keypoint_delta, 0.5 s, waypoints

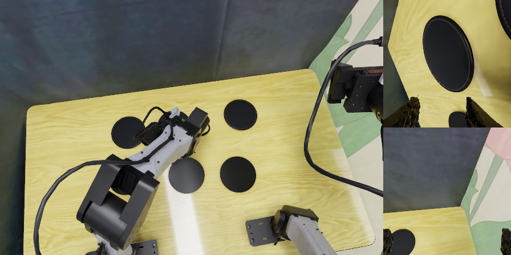R 296 385 251, 7 48 87, 99 -12 -2, 93. L -143 759 237, -70 64 31, 56 76 -32, 42. Camera 824, 0 94 34, 100 0 0

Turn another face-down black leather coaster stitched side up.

R500500500496500500505499500 L500487497507504506500497506
